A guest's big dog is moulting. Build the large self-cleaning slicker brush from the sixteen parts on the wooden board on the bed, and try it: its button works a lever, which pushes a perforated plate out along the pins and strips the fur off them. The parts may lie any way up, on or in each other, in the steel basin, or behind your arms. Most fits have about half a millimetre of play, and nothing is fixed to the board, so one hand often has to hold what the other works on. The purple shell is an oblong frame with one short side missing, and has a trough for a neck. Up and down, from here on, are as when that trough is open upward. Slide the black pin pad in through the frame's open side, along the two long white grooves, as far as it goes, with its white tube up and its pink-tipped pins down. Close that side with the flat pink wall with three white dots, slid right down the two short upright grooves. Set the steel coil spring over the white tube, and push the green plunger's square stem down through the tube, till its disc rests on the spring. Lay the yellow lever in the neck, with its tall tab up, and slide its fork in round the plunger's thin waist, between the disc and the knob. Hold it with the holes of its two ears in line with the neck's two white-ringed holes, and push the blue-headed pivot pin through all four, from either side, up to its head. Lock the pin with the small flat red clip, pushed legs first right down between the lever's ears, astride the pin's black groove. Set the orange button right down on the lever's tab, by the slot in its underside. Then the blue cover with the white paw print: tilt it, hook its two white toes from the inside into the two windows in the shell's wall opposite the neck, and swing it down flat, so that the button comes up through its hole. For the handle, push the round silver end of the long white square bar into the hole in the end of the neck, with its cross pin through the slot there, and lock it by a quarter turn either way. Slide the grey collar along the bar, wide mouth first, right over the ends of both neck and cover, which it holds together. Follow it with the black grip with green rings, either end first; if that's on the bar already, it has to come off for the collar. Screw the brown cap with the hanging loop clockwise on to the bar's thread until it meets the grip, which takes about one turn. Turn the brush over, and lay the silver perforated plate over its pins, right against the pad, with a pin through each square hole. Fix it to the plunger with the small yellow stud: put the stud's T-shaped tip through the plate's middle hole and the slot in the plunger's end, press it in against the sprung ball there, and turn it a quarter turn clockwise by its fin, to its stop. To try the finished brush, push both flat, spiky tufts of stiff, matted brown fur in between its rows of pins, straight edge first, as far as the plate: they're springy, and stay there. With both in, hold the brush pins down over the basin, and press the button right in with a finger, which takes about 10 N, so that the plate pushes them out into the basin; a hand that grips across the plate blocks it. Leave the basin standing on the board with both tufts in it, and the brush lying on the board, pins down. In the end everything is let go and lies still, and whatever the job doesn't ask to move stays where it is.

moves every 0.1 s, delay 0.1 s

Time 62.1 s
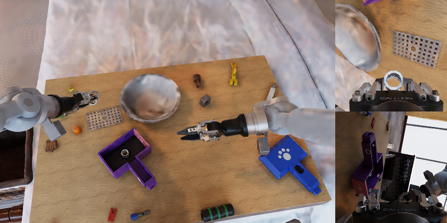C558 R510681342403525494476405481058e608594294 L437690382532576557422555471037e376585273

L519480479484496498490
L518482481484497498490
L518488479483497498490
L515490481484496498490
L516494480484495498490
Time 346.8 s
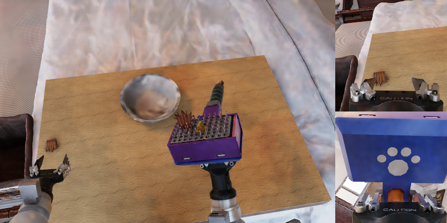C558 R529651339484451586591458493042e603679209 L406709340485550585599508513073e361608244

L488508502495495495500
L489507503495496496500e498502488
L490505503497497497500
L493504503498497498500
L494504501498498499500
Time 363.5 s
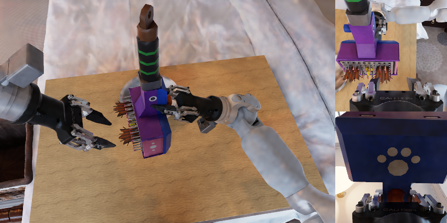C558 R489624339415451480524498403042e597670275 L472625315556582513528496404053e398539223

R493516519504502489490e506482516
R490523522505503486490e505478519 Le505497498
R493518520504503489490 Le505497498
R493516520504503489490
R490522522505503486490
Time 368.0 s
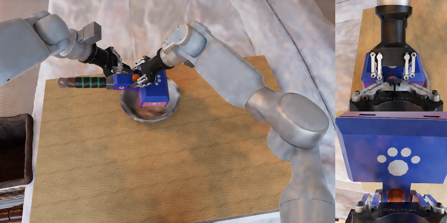C558 R466685397430571508511521403042e567623315 L474670394559578523512520403000e411570298

L503502500
L502500500
L502500500
L502500500
L502500500
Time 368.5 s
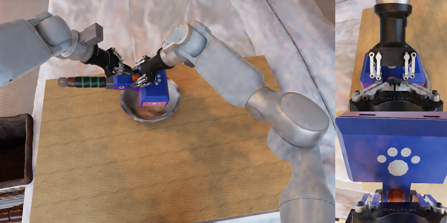C558 R466684397430571508511521403042e567623315 L475670394559577523512520403000e411570298

L502500500
hold
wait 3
L500503500501501500500
L499504501
L498507501
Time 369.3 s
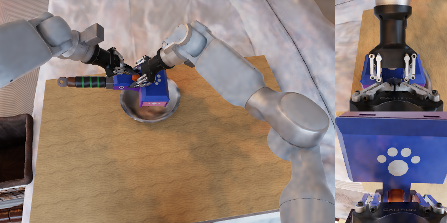C558 R466684397430571508511521403042e567623315 L476671394560577523511521403000e412571299

L497507502501500500500
L496508502
L495509501
L494510502
L493511502
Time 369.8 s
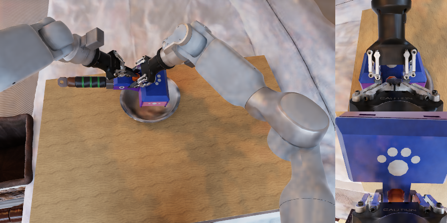C558 R466684397430571508510521403042e567623315 L476674395561576524510522403000e412573300

L492513502
L491515502
L489516502
L488516502
L488514502499498503500
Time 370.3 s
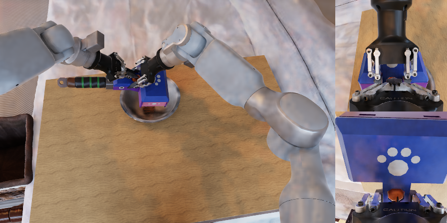C558 R466685397430571508510522403042e567623315 L476676396562575523510522403000e412575301

R500497499 L486515502499498503500
R500496499 L485517502499498503500
R499496498 L500500500500500500500
R498495498 L500500500
R498494499 L498501500
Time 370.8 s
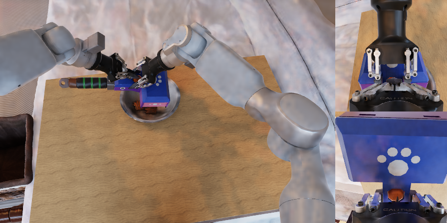C558 R467685397430571508510521403042e567623315 L477676396563574523510523403000e412576301

R499496500 L497503500
R499497500 L496504500
R499498500 L496504500
R499498500 L496504499
L496504499
L494496497499499502500
L491487494498498503500
L488480492498498503500
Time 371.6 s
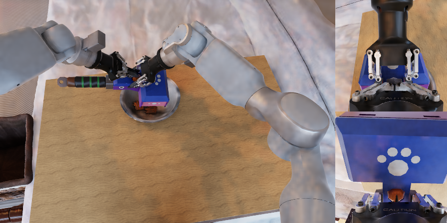C558 R466684397429570508511522403042e568623315 L477673396561575524510522403000e411573299

R502503500 L486478492499498502500
R512497494 L481476491
R523490488499500498490 L477475490
R531496486499499495490 L473482491500500501540
R532505483498497493490 L473488490500500501540
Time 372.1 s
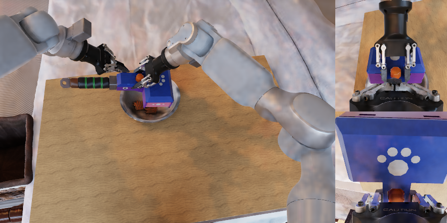C558 R473681393431572507512521403042e574621313 L468662391560577524511522403007e406567293

R526511484498497493490 L478493491500500501540
R527512486498498493490 L479494492500500500540
R530514483498497492490 L478495491499500500540e484501488
R533516482497497491490 L474495491499499501540
R521511490498499495490 L486495495500500500534
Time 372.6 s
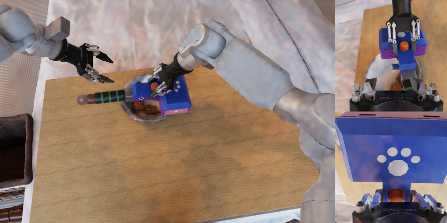C558 R487686384441581500520514403042e583618311 L457659387559577524511521403080e400565287

R520510490499499496490 L486495494500500500521
R527513485498498494490e515488495 L480496492500500500509
R534516482497498492490e517486494 L475494491
R522509491499499495490 L485497494
R521511490499499496490 L486497495
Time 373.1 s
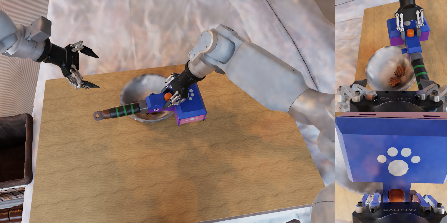C558 R497690378447585496524510403042e589614308 L449657384560577524512521403101e395565282

R526516485499498494490 L481496492
R534520482498497493490 L475494491
R521512489498499496490e508491496 L485496495
R520513490498499496490e506490497 L491498497
R525517487499498494490 L492499496
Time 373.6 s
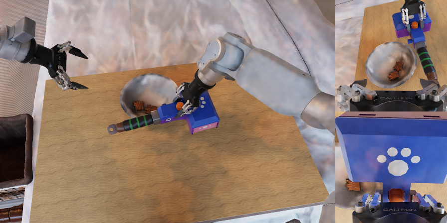C558 R507696371453588492528506404042e595612306 L443655382560577524511521403101e392565279

R532523484498498493490 L489498496
R521515489498499495490 L492499497
R516515491499499496490 L495500499
R516518491499499496490 L497500499
R519520491498499496490e503495498 L497500499
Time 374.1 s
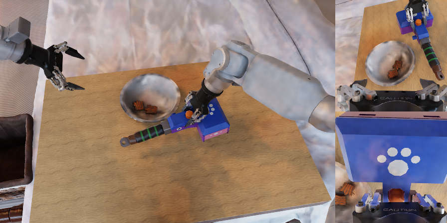C558 R517703366461591489531502405042e598611304 L441654381560577524511521403101e391565278

R515517492498500497490e501493499 L497500499
R510514497 L497501499
R505513499
R504513498
R504513498
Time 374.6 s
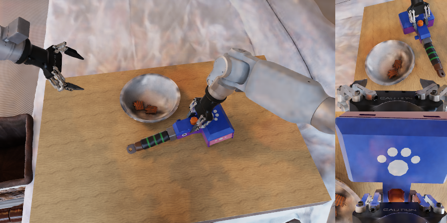C558 R520709364462592488532500405042e598610304 L440655380560577524511521403101e391565277

R504510499
R504511499
R504512499
R504511499e497498502
R504509499e497497502
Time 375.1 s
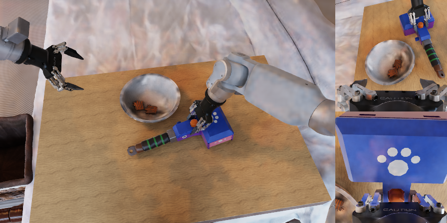C558 R520713364462592488532500405042e598611304 L440655381560577524511521403101e391565277

R504506500
R503504501
R503503500
R503503499
R503503499
R503503499
R502503500
R502502500
R502502500
R501502499
R501502499
R501502500500500499517
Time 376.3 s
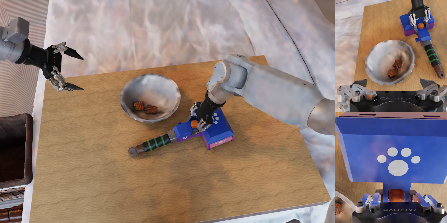C558 R520713364463592488532500405042e597611305 L440655381559577524511521403101e391565277

R501502500500500500517
R501501499500499500514
hold
hold
hold
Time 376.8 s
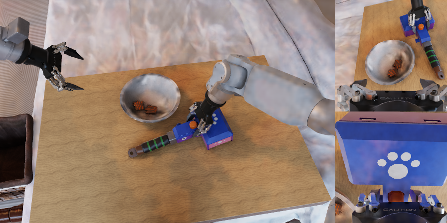C558 R521714364463592488532500405058e597610304 L440655381559577524511521403101e391565277

hold
R504489501
R509477503
R511469506
R510468506
R507466505501501501540
R504464504501501501540
